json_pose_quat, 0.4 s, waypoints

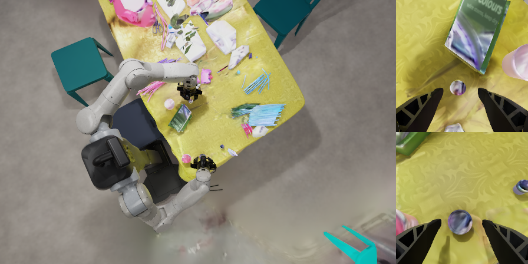R 352 -196 51, 26 43 -87, 86 -50 0, 61. L 464 169 83, -19 -20 -96, -76 65 1, 51. Camera 324 -162 1429, 6 9 -99, 87 -49 1
{"right": {"position": [0.352, -0.196, 0.051], "rotation": [0.127, -0.837, -0.482, -0.226], "gripper": 0.061}, "left": {"position": [0.464, 0.169, 0.083], "rotation": [0.128, 0.413, -0.900, 0.054], "gripper": 0.051}}

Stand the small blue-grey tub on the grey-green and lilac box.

{"right": {"position": [0.353, -0.195, 0.048], "rotation": [0.132, -0.827, -0.499, -0.223], "gripper": 0.062}, "left": {"position": [0.470, 0.173, 0.084], "rotation": [0.119, 0.420, -0.898, 0.053], "gripper": 0.050}}
